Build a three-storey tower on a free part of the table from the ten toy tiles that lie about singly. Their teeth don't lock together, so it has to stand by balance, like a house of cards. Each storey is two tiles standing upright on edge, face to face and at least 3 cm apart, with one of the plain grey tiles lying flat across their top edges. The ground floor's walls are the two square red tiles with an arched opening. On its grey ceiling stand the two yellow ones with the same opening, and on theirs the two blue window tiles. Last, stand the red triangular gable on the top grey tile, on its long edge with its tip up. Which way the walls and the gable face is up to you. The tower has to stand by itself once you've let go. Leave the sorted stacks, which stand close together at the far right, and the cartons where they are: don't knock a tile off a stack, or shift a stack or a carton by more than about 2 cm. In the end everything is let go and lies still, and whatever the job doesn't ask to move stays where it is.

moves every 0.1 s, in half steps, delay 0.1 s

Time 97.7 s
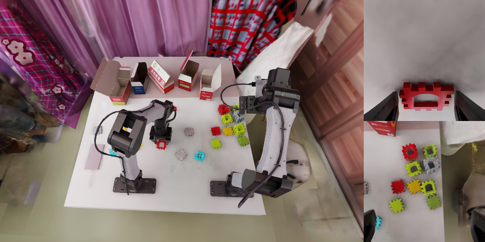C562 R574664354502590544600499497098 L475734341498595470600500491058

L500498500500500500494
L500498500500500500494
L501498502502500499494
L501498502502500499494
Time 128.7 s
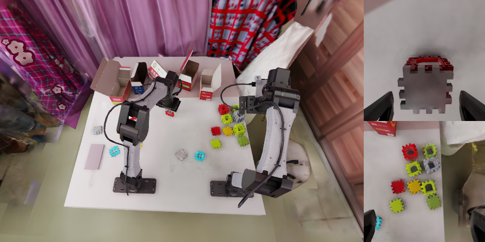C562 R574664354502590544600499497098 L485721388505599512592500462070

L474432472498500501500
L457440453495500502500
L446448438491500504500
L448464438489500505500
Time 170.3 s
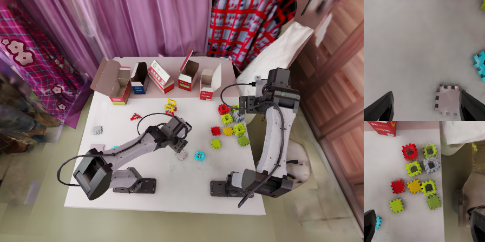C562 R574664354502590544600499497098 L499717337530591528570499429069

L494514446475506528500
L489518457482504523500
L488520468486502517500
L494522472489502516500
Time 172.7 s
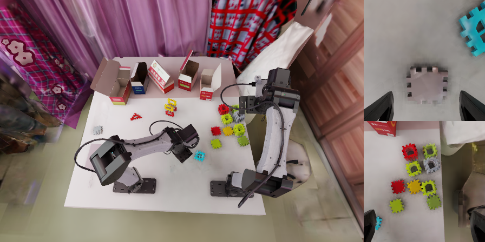C562 R574664354502590544600499497098 L501728326513599510565499424069

L495500498
L495500498
L495500498
L495500498
L495500498
L495500498
L496500500
hold
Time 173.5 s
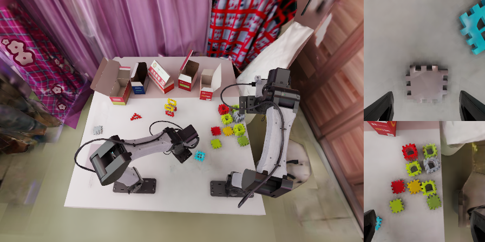C562 R574664354502590544600499497098 L500728326512599510565499424069

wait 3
L503504501
L503510501
L504516500
L507520501501500497500
L509518500
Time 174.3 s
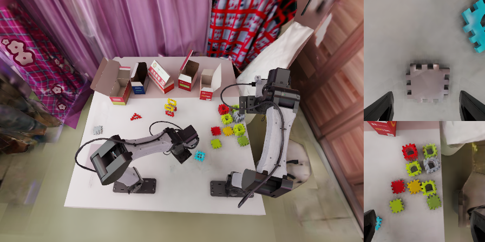C562 R574664354502590544600499497098 L500729326511599509565500424069

L512516503
L512516503
L512514503
L510516502
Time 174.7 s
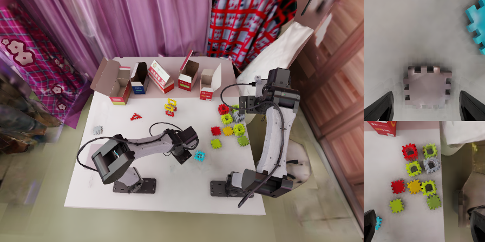C562 R574664354502590544600499497098 L500731326511599509565500424069

L510514502
L510516502
L510514502
L510514502
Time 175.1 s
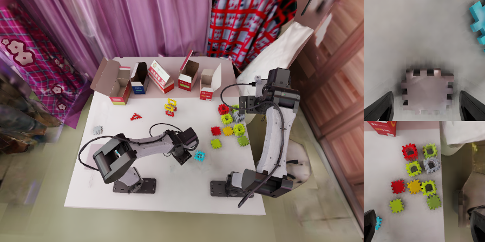C562 R574664354502590544600499497098 L500733326511599509565500424069

L508512503
L508512503
L500500500500500500500
hold
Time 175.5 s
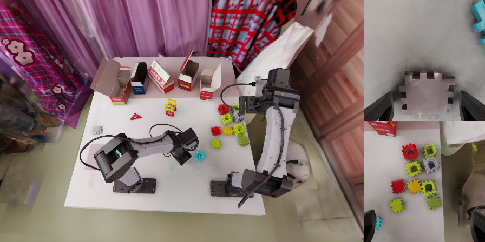C562 R574664354502590544600499497098 L500734326512599509565500424069

L500498500
L500496500
L500494500
L500492500
L501492502
L501492502502500499495
L501492502502500499495
L501492502502500499494
L503492503501500497494
L503492503501500497494
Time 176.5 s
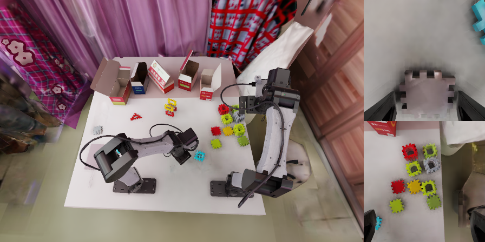C562 R574664354502590544600499497098 L500734325511599509565499424063

L503492503501500497494
L503492503501500497494
L504492505501500497494
L504492505501500497494
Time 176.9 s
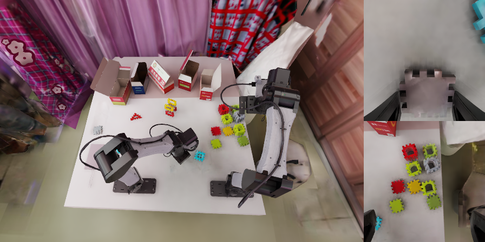C562 R574664354502590544600499497098 L500734325511599509565499424054

L506492504501500497494
L506492504503500497494
L506492504503500497495
L506492504503500497495
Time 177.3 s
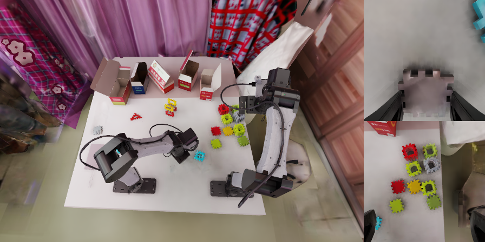C562 R574664354502590544600499497098 L499734325511599509565499424050

L504486505501500497507
L504478505
L503462512
L506444519504498494500
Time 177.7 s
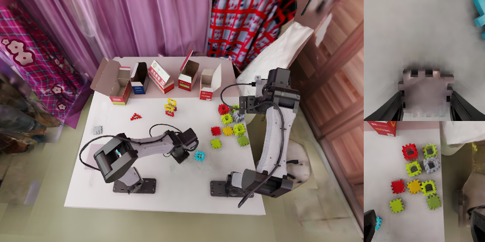C562 R574664354502590544600499497098 L499734325510599508565500424050

L503426542506494493500
L495418563508488492500
L484418588506484493500
L477420600506482493500
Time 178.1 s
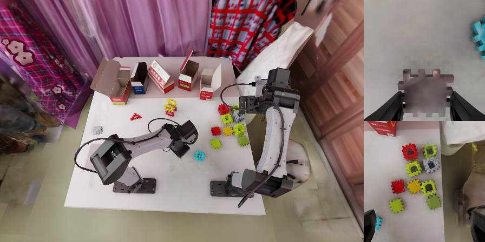C562 R574664354502590544600499497098 L499724332512599511570500428050

L477430596506484493500
L481444585503488497500
L485458575501490497500
L491474550
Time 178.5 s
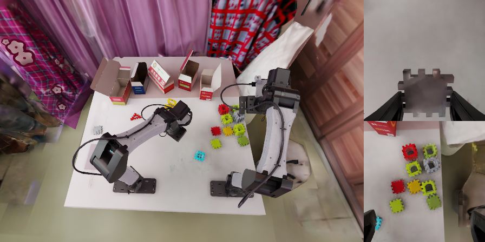C562 R574664354502590544600499497098 L495713348513598517578501438050

L492470552501496497500
L493464558500494496500
L491456578504490494500
L494466562504492494500
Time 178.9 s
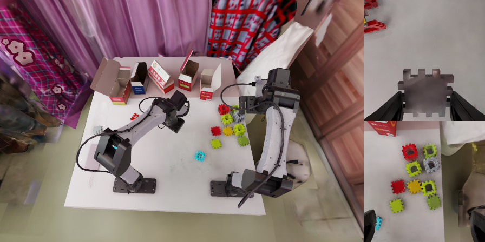C562 R574664354502590544600499497098 L492708357512597519582501443050

L495468557502494495500
L494468560500492496500
L491460578502488495500
L494470560502492495500
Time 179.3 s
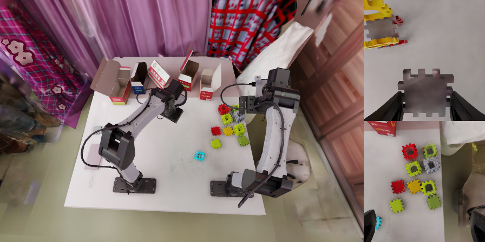C562 R574664354502590544600499497098 L491703367512597522586501449050

L493470558502492495500
L492470561502492495500
L489464579504490494500
L487464584504488494500
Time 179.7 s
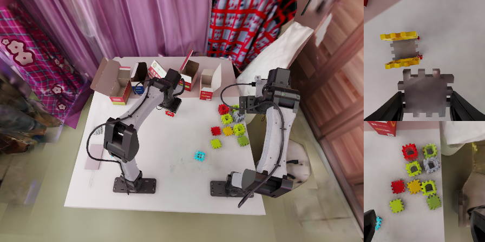C562 R574664354502590544600499497098 L489698377511596525589501455050

L489472575500490496500
L493482553498492496500
L496498535495494498500
L495508524493496499500
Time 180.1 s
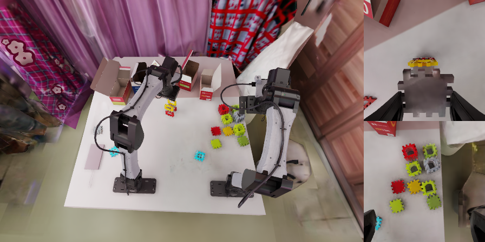C562 R574664354502590544600499497098 L487693389511596527592501460050

L497520517491498500500
L497526512491498500500
L499528507491498500500
L501518508
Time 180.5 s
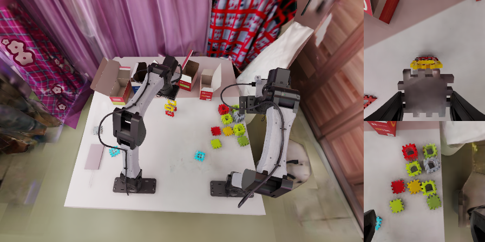C562 R574664354502590544600499497098 L486696390509597523592501461050

L501518508
L501518508497500497500
L501522508495500498500
L501524506
L501526506495500498500
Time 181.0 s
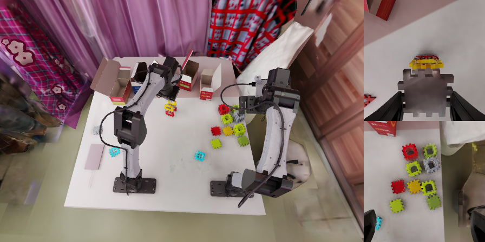C562 R574664354502590544600499497098 L486698390508597521592501461050

L501526506495498498500
L501522506
L501520508
L501518506
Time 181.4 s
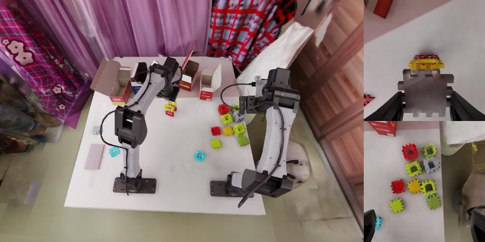C562 R574664354502590544600499497098 L486699390507598520592501461050

L501516506
L501516506
L501516508
L501514508
L501514508
L501514508
L501514508
L501514508
L501512508
L501508506
L502502505
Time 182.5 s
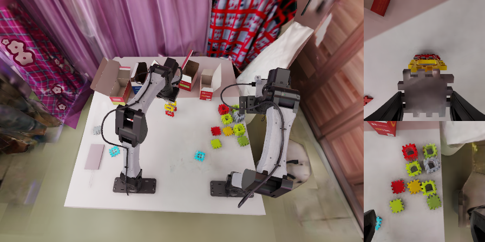C562 R574664354502590544600499497098 L486701390507598518593500462050

hold
hold
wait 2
L502502499
L501504497498502501500
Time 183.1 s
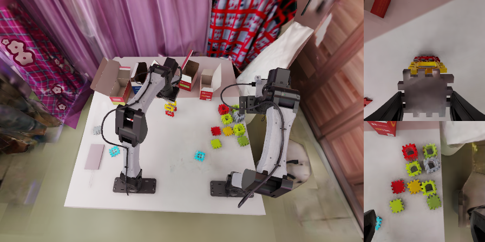C562 R574664354502590544600499497098 L486702391508598518593499462050

L498508496
L498512495495502502500
L498516495493502503500
L497518493493502503500
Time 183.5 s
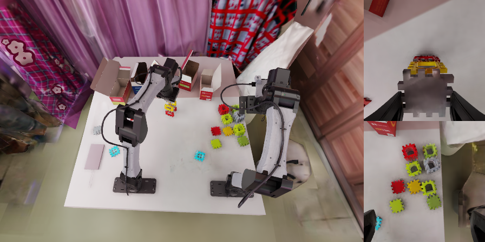C562 R574664354502590544600499497098 L486703391508598517593499462050

L497516493493502503500
L496512491495502502500
L496512491493502503500
L495514489493502503500
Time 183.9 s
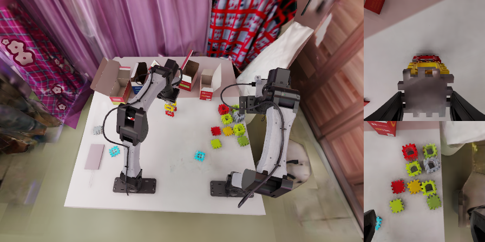C562 R574664354502590544600499497098 L486705390507599515593499462050

L496512491495502502500
L496508491
L496504491
L496502495
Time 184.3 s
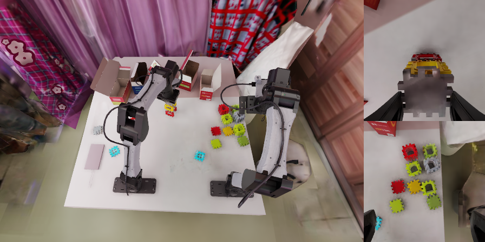C562 R574664354502590544600499497098 L486707390506599513593499462050

L496500495
L497498497
L498500496
L498498496
L498498496
L498498496
L498498496
L498498496
L498498496
L498498496
L498498496
L498498496
L498498496
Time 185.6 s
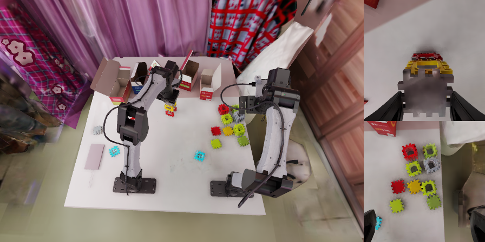C562 R574664354502590544600499497098 L486707390506599513592499462050

L498498496
hold
hold
hold
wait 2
